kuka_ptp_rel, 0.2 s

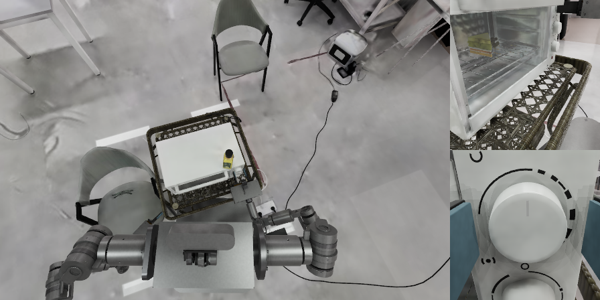R joints 120 -73 -28 83 -69 -88 -55, 357 -145 243, 95 31 0, 31 -95 0, 53. L joints -44 -49 149 -95 152 61 -141, 108 231 224, 76 -64 -6, -65 -76 -2, 82. Camera 59 -47 1412, 34 -1 -94, 0 -100 2

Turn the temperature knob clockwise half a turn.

R: PTP_REL {A1 0.42, A2 -0.45, A3 0.14, A4 -1.00, A5 0.18, A6 0.28, A7 0.19}
R: GRIP(48.4)
